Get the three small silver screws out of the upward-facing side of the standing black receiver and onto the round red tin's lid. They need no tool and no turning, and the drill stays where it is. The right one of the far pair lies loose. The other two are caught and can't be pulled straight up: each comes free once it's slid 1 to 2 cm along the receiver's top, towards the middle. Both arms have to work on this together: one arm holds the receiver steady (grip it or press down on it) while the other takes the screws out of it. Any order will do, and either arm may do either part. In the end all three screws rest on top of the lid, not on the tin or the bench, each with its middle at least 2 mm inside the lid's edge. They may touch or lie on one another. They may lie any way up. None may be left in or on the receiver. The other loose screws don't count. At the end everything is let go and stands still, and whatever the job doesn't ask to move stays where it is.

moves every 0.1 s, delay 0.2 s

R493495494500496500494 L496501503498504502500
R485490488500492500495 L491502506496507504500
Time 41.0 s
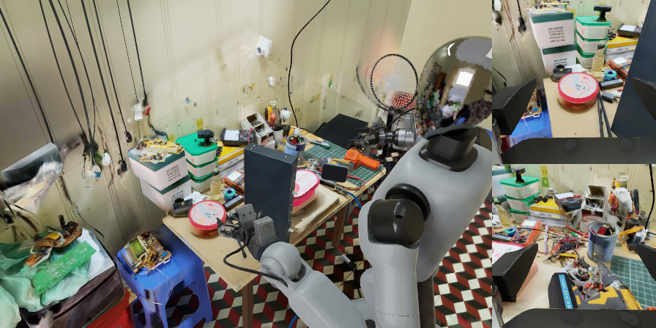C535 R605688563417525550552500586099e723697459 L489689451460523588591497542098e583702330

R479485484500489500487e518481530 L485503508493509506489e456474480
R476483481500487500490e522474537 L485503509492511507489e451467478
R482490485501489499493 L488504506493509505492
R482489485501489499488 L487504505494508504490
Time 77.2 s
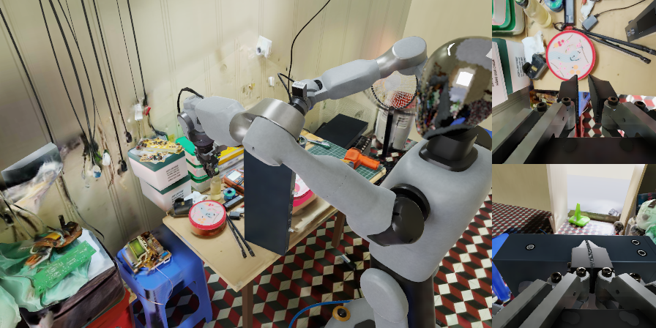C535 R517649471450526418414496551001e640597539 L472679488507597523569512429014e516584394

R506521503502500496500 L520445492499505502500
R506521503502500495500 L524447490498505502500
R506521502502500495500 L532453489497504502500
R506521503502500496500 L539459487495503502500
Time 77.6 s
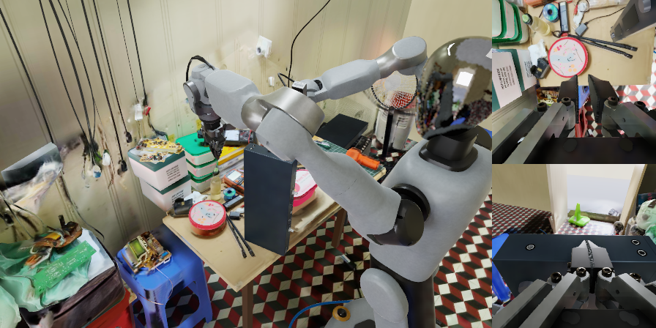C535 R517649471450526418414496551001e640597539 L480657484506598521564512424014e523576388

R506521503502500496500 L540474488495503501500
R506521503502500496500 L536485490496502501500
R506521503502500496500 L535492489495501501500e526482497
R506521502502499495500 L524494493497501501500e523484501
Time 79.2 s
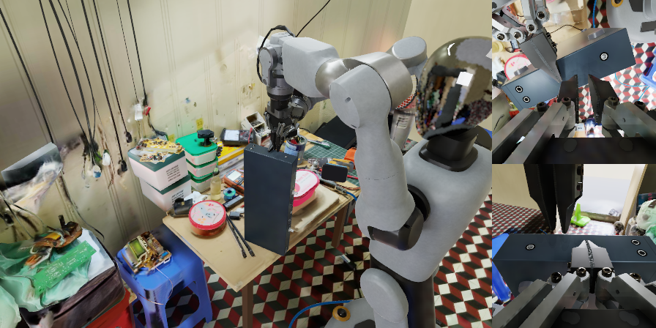C535 R518649471450526417414496551001e640597539 L526646470504600500562497421014e551558384

R506521503502500496500 L508501498
R506521503502500496500 L507501498
R506521502502500495500 L507501498
R506521502502500495500 L507501498499500500500
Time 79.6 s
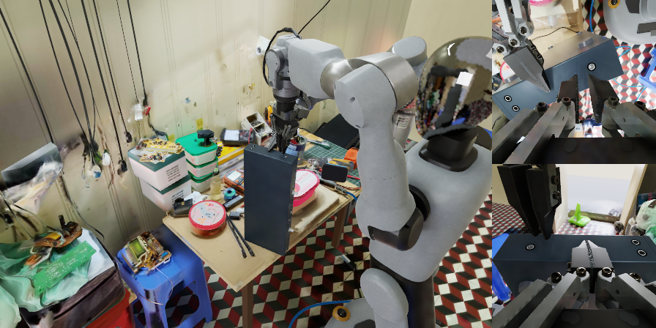C535 R518649471450526417414496551001e640597539 L530647469504600498562496421014e553558383

R506521503502500496500 L507501499e508497501
R506521503502500496500 L505500499
R506521503502500496500
R506521503503500496500
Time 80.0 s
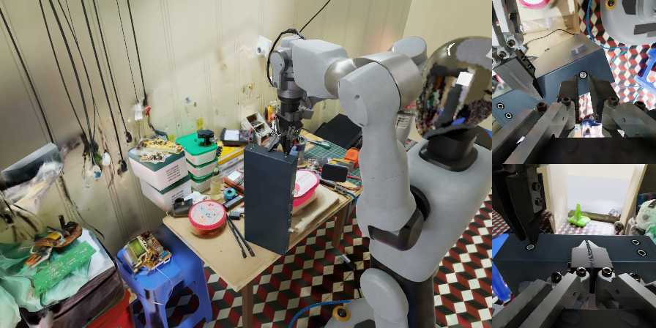C535 R517649471450526417414496551001e640597539 L533648469505600497561495421014e554557383

R506521502503500495500
R506521502502500495500
R506521503502500496500
R506521503502500496500
R506521502502499496500
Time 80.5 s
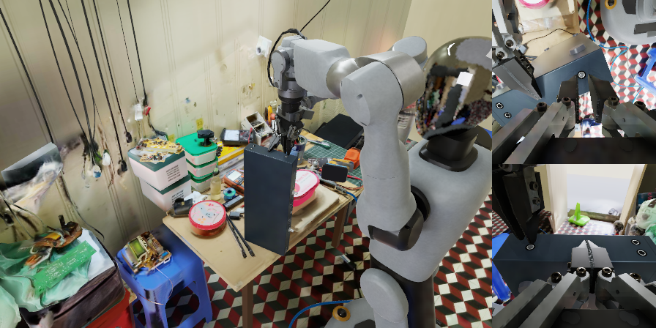C535 R518649471450527418414496551001e640597539 L532648469504600497562495421014e555557383

R506521503502499496500 L499502500
R506521503502500495500 L499505500
R505521502502500495500 L500505500
R505521502502500496500 L500504500
R505521502502500496500 L500503500
R506521502502500496500 L500503500
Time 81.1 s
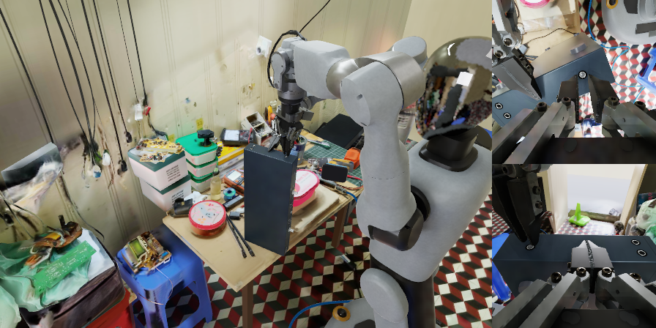C535 R518649471450526417414496551001e640597539 L532649469504600498562496421014e555557383

R506521502502500496500 L500503500
R506521502502500495500 L500503500
R506521503502500495500 L500503499
R506521503502500496500 L500503499
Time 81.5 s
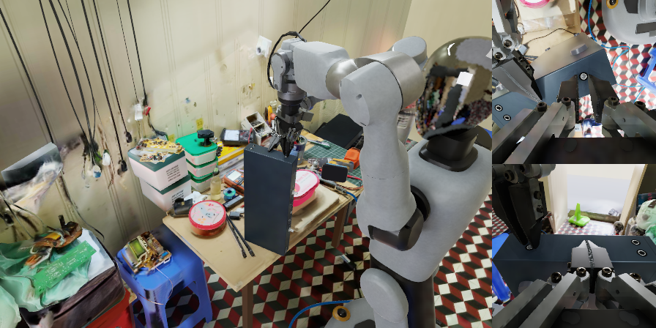C535 R517649471450526418414496551001e640597539 L532650469504600498561496421014e555557383

R506521503502500496500 L500503500
R506521503502500495500 L500502500
R506521503502500495500 L500503500
R506521503502500496500 L500504500
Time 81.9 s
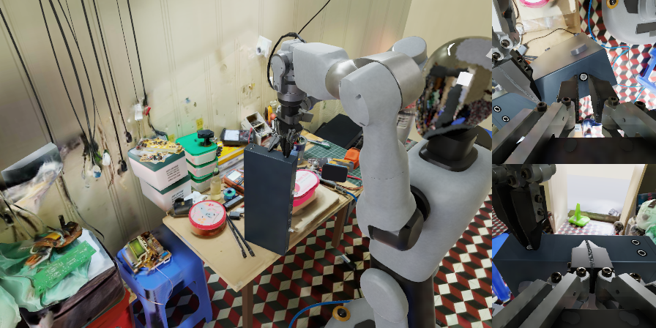C535 R518649471450526418414496551001e640597539 L532650469504600498562496421014e555557383

R506521503502500496500 L500500500
R506521503502500495500
R506521502502500495500
R506521503502500496500
R506521503502500496500
R506521502502500496500 L500502500
R506521502502500496500 L500501500500500500486
R506521503502499495500 L500501500500500500486
R506521503502499495500 L500501500500500500493
R505521503502500496500
R505521502502500496500
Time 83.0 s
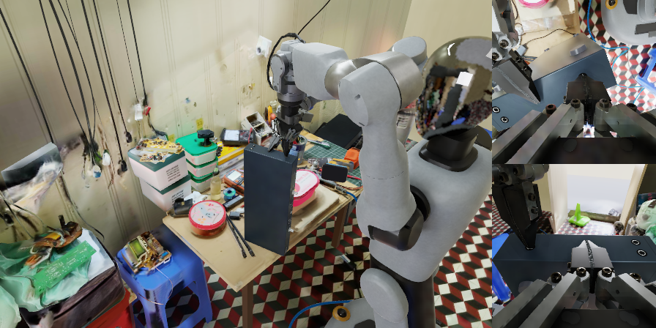C535 R518649471450526417414496551001e640597539 L532650469505600498562495421003e554557383

R506521502502500496500
R506521502502500496500 L498500501
R506521502502500495500 L496500502
R506521502502500495500 L494500503
R506521502502500496500 L492500504
R506521502502500496500 L490500505
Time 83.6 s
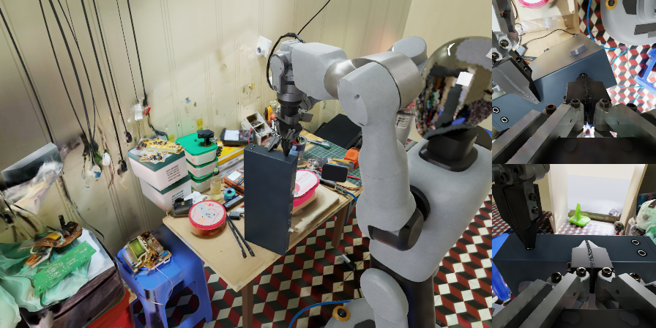C535 R518649471450526417414496551001e640597539 L532650469505600497562495421003e554557384

R506521502502500495500 L489500505
R507522501502499495500 L488500505
R507522501502499495505 L487500505
R508522500502499495505 L489499503
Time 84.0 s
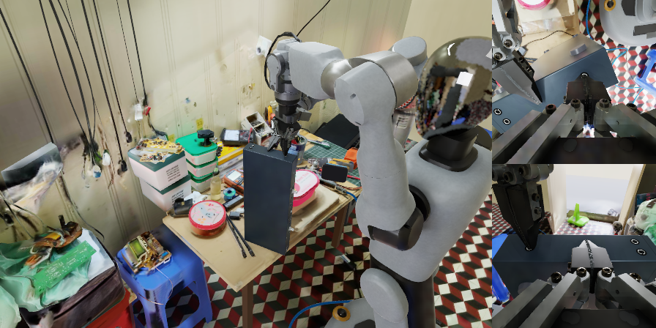C535 R517649472449526418414496552001e640597539 L531650470506600497561494421003e553558385

R505521501502500496505 L499497500
R505521501502500496505 L500494500
R505521502502500496505 L500491500
R505521502502500496505 L500488500501500502498
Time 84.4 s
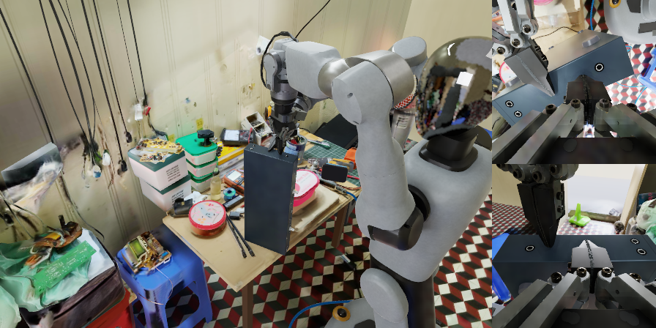C535 R518649472450526417414496551001e640597539 L528650471505600498562495421003e552558386

R505521502502500496505 L500485500503500504498
R505521502502500496505 L500490500502500503498
R505521502502500496505 L501496500
R506521502502500496505
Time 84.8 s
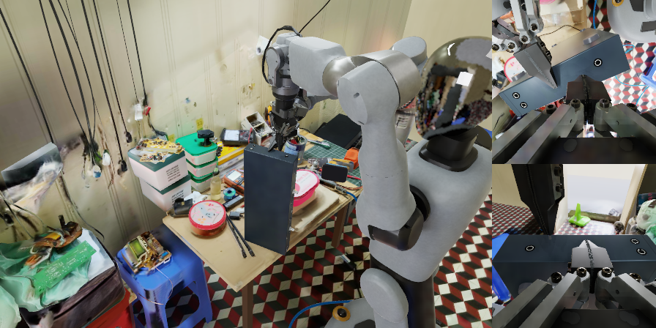C535 R518649471450526417414496551001e640597539 L527645471501600500562499421003e554557384

R506521502502500496505
R505521502502500495505
R505521502503500495505
R505521502503500496505
R506521502502500496505
R506521502502500496500
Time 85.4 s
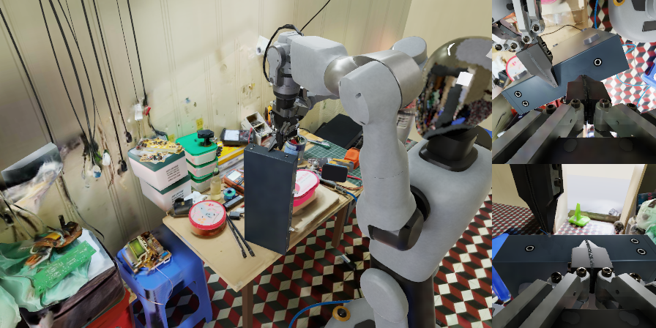C535 R518649471450527418414496551001e640597539 L527645471501600500562499421003e554557384

R506521502502500496500
R506521502502500496500 L488499506501501500498
R506521502502499495500 L476498511503501500498
R506521502502499495500 L468498515505500499498
R505521502502500496500 L465498516505499499498
R505521502502500496500 L464499517505499499498
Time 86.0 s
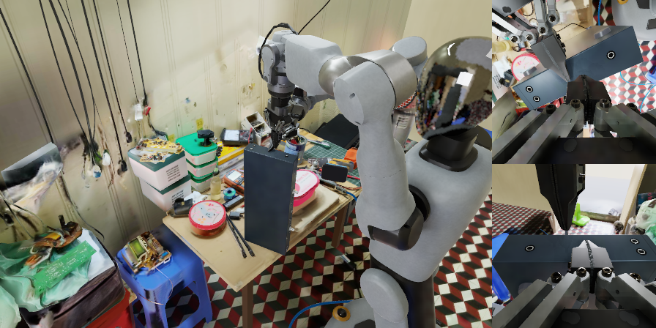C535 R518649472450527417414496551001e640597539 L520645475501600503561502420003e551558386

R505521502502500496500 L478499511503500499498
R506521502502500496500 L478500510503500499498
R506521502502500496500 L472500514504500499498
R506521502502500495500 L464501517505500499498
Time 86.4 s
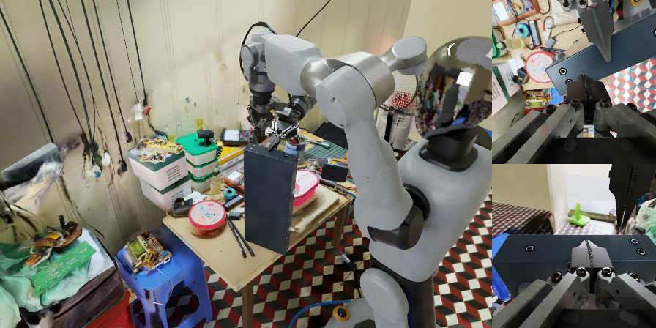C535 R518649471450526418414496551001e640597539 L511644479502600507561505421003e545561389

R505521502502500495500 L476500511503500499498
R505521502502500496500 L477504510503499499498
R505521502502500496500 L472508514504499499498
R506521502502500496500 L465511516504499499498
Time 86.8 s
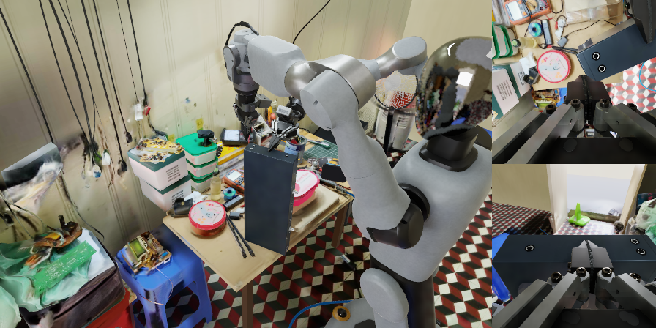C535 R518649471450526418414496551001e640597539 L501645485503599512560508420003e540564392

R506521502502500496500 L477507509
R506521502502500495500 L479510509503499499498
R506521502502500495500 L476516513504500499498
R505521502502500496500 L471523514503500499498
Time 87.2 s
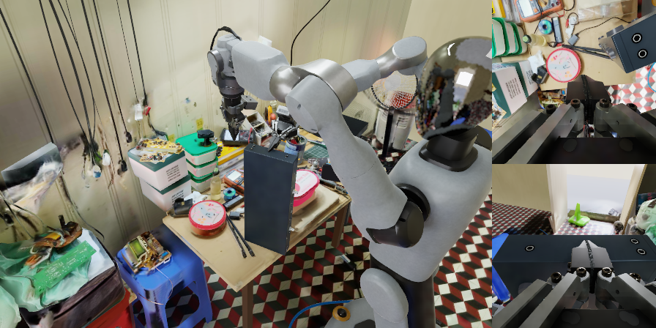C535 R518649471450526418414496551001e640597539 L490648490504598517560511421003e533568397

R505521502502500496500 L481514509
R506521502502499495500 L484517507502499499498
R506521502502499495500 L482524510
R505521502502500496500 L480533510502499498498e487514515
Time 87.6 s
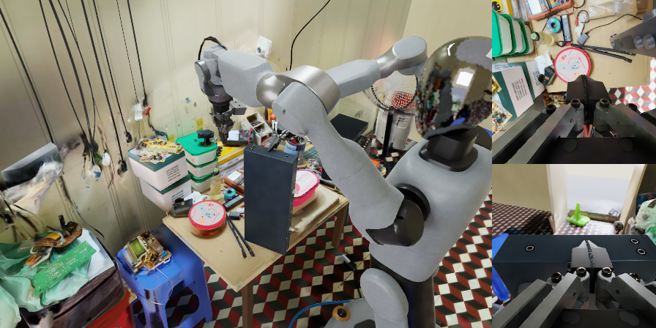C535 R518649471450526418414496551001e640597539 L483654494505598520560512421003e528572401

R505521502502500496500 L487521506
R505521502502500496500 L489521504
R506521502502500496500 L490527508501499500498
R506521502502500496500 L489537507
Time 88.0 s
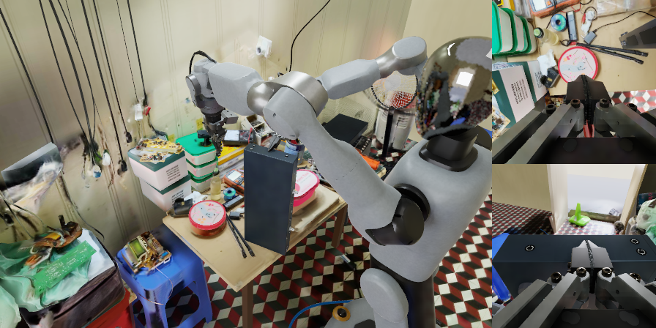C535 R518649471450526417414496551001e640597539 L477664497507597522561513422003e524576405

R506521502502500495500 L493524503
R505521502502500495500 L493524503500499499498
R505521502502500496500 L492529506
R505521502502500496500 L493539505500499498498
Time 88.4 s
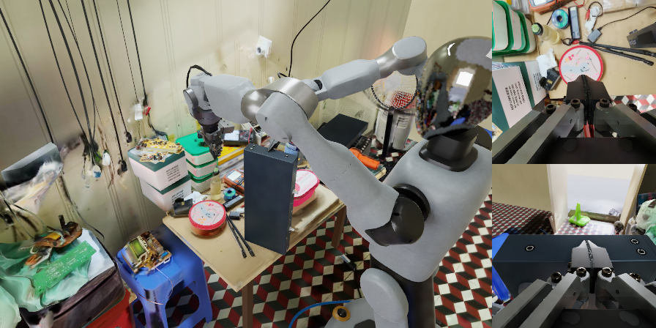C535 R518649471450526418414496551001e640597539 L474674500507597523562514423003e521580408

R506521502502500496500 L495525502
R506521502502500496500 L493524503
R506521502502500495500 L491529506500498500498
R506521502502500495500 L492539505
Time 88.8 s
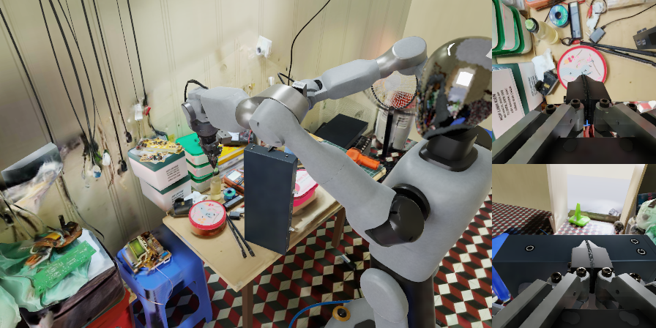C535 R518649471450526418414496551001e640597539 L472686503508597523563513423003e517586412

R505521502502500496500 L495525502e489516504
R505521502502500496500 L494523502500499499498e489517503
R506521502502500496500 L493528507
R506521502502500496500 L493538506
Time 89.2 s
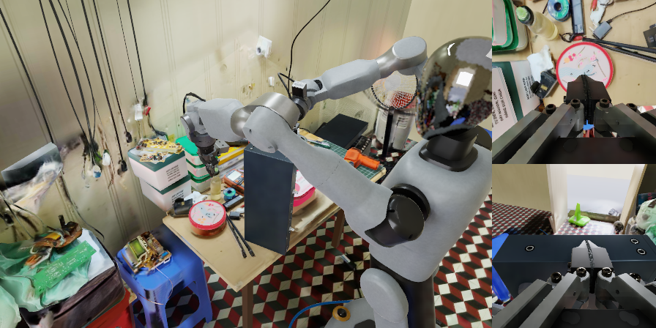C535 R518649471450526418414496551001e640597539 L469697504508597523564512424003e514593416

R506521502502500495500 L496525504
R506521502502499495500 L494523504501499499498
R506521502502499496500 L491529506
R505521502502500496500 L492538505500499499498
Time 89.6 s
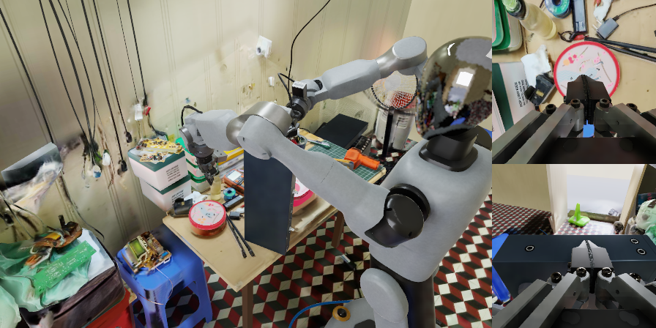C535 R518649471450526418414496551001e640597539 L468708506509597523564512424003e511599419

R505521502502500496500 L495524503
R505521502502500495500 L494522505500499499498
R505521502502500495500 L492526507
R505521502502500496500 L494532505500499499498
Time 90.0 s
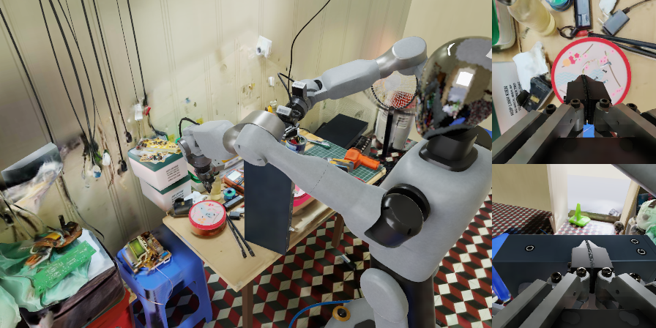C535 R518649472450526417414496551001e640597539 L465719508510597523565511425003e509607423

R505521502502500496500 L495525504e494522504
R506521502502500496500 L494518505e495519502
R506521502502500496500 L495515503501498499498
R505521502502500496500 L495514501
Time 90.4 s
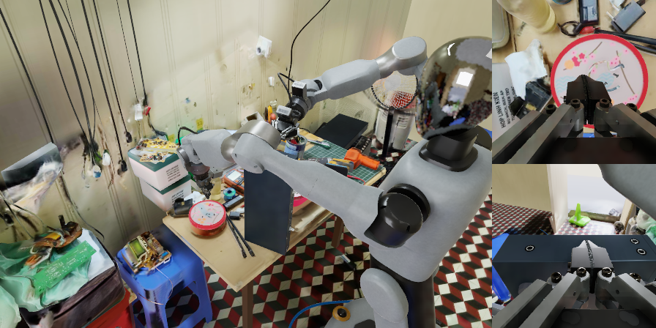C535 R518649471450526417414496551001e640597539 L464730510511597523565510425003e507615426

R505521502503500495500 L496511502
R506521502503500495500 L497509502
R506521502502500496500 L498508503
R505521502502500496500 L498508503
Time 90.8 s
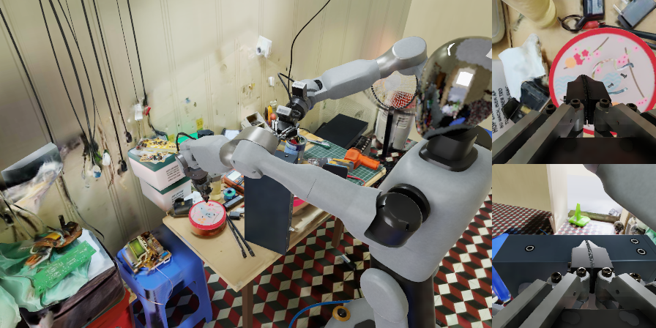C535 R518649472450527418414497551001e640597539 L462734510511597523567510426003e506619427

R506521502502500496500 L498508502
R506521502502500496500 L498507502
R506521502502500496500 L499505501
R506521502502499496500 L500502501
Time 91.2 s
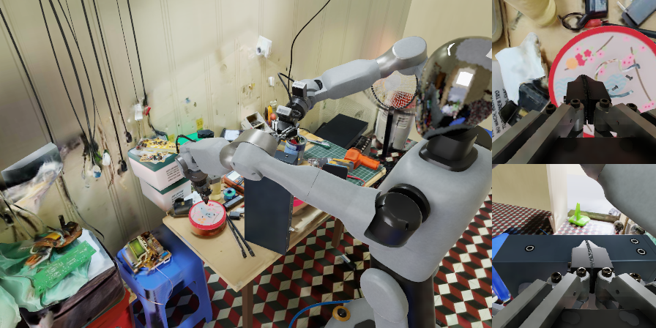C535 R518649471450526418414496551001e640597539 L462737511511597523567510426003e506621428

R506521502502499496500
R505521502502500496500
R505521502502500495500
R505521502502500495500
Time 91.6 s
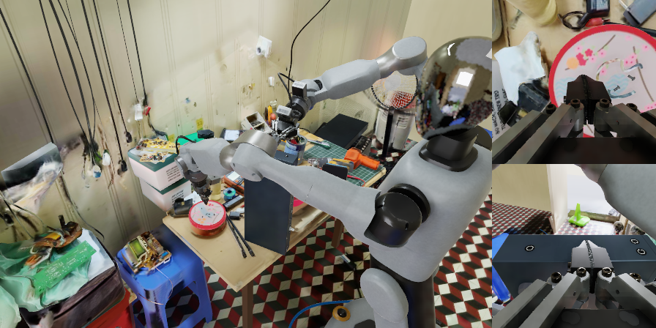C535 R518649472450526418414496551001e640597539 L461737511511597523567510426003e506622429

R505521502502500495500
R505521502502500496500
R505521502502500496500
R505521501502500496500
R504517501502500496500 L500503500
R503513501502500496500 L500505500
R502509501502500495500 L500506500
R501506500502499496500 L500505500
R501502500502499498500 L500503500500500500514
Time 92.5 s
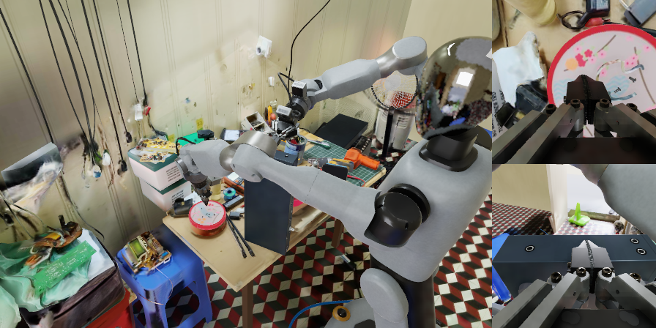C535 R518649472450528418414498551001e640596539 L461739511511597523567510426003e506623429

R500499500 L500501500500500500512
R502494502 L500490500500500500509
R503490504 L500480498
R505488512 L498469491
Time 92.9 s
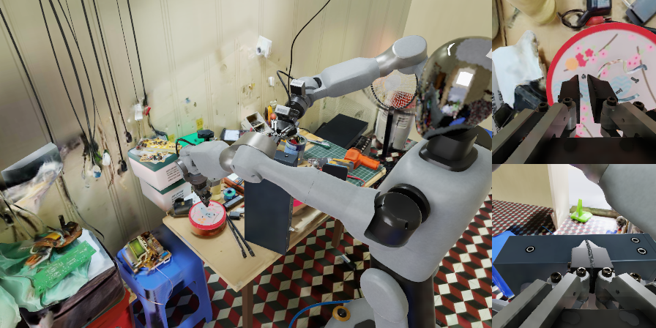C535 R518649471452530418413499550001e640595538 L462739511511597524567510426014e506622428

R508488518 L495466485
R506491517 L496475485
R507494518 L497479484e497486481
R509496520 L498480483e497486480
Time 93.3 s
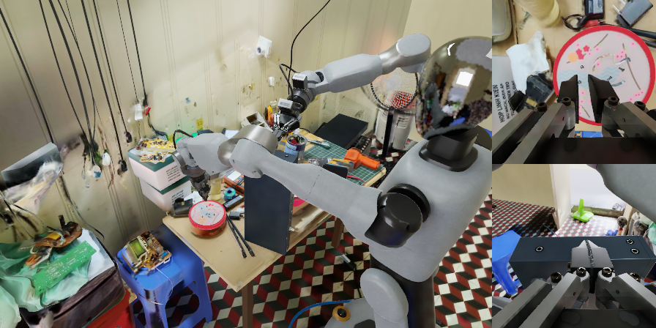C535 R520645475452530417413499550001e642594538 L461728508511596525567511427014e506616424

R509496522 L497478486
R507497517 L499482489
R506499513 L499487490
R505500511 L498490490
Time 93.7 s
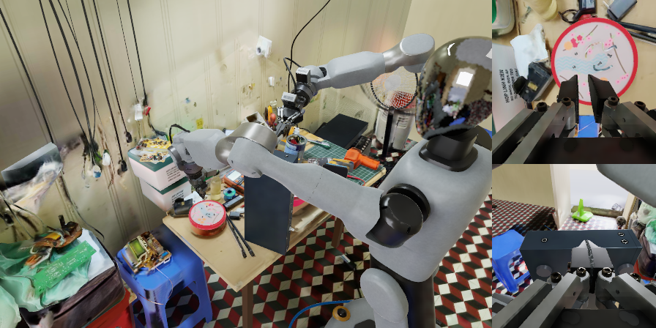C535 R524642482452530417413499550001e646595539 L460720502511596524567511426014e505610417

R504500510 L498491492
R503500508 L498492492
R503500507 L498493493
R503501507e506505503 L498493493
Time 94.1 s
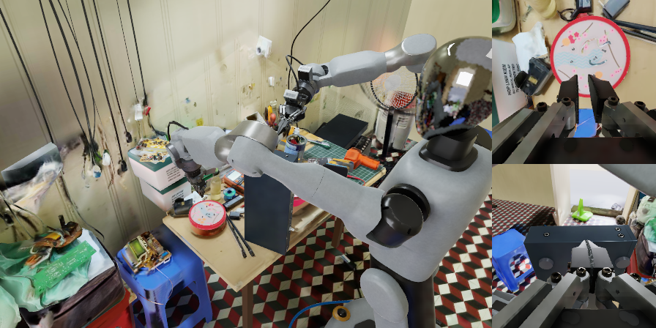C535 R525642485452530417413499550001e648595540 L459717500511596524567511426014e505608415

R503501508e506505504 L498493494
R502499506 L499494494
R501499504 L499497496
R500499502 L499499497
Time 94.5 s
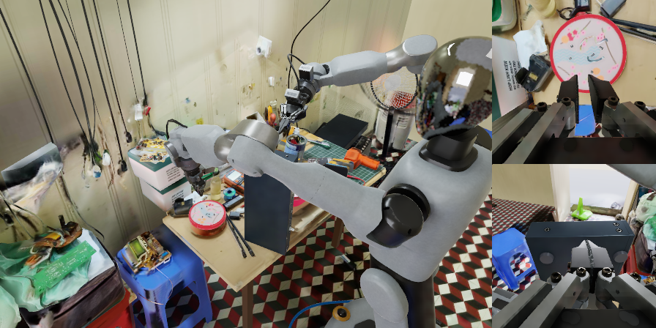C535 R527642487452530418413499550001e649596541 L459714498511596524567511426014e505606413

L499500497
L499500497
L499500497
hold
hold
